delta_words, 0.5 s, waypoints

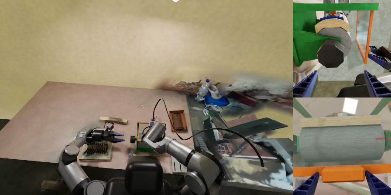R 60 862 436, 1 90 44, 100 0 -2, 73. L -151 951 499, 100 0 -3, 0 -100 0, 76. Camera 1077, 2 71 70, 100 -3 0

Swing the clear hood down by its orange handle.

R up 67 near 32 tipaway 0 open 1 L right 0 tipaway 0 close 1
